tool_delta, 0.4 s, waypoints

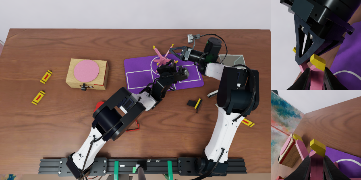R 192 682 470, -90 15 41, 36 78 51, 15. L 187 680 395, 43 16 89, 50 78 -38, 15. Camera 793, 1 94 35, 100 -1 0

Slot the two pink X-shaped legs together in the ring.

R502502500498501500485 L498501505500499500485
